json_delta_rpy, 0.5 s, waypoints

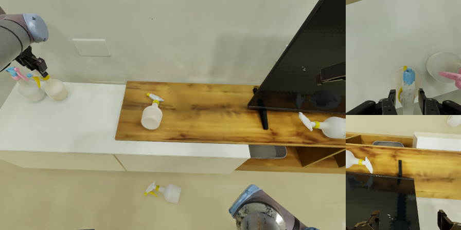R 370 -412 859, 49 -3 -87, 1 100 -3, 88. L 661 543 607, 3 0 -100, 36 93 1, 39. Camera 74 9 1187, 53 -4 -85, -4 -100 2

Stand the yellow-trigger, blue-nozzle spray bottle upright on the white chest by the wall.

{"left": {"position": {"x": -0.4, "y": 0.0, "z": 22.3}, "grip": 0.00}}
